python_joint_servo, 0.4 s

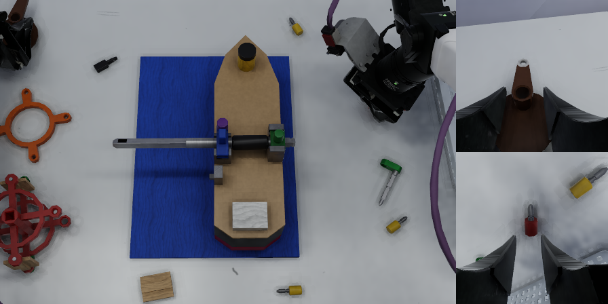R joints 8 120 90 -48 -11 -47, 419 -240 26, 18 22 -96, 82 -57 2, 30. L joints 14 136 61 76 26 1, 559 361 42, 97 -22 1, -22 -97 -1, 42. Camera 4 4 860, 37 0 -93, 2 -100 1
right.servo_j([0.134, 2.097, 1.575, -0.835, -0.200, -0.815])
right.gripper.move(0.030)
left.servo_j([0.237, 2.381, 1.062, 1.328, 0.461, 0.010])
left.gripper.move(0.042)

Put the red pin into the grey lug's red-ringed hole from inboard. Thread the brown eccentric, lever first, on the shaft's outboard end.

right.servo_j([0.128, 2.093, 1.521, -0.731, -0.218, -0.799])
right.gripper.move(0.031)
left.servo_j([0.233, 2.390, 1.086, 1.294, 0.453, 0.018])
left.gripper.move(0.043)
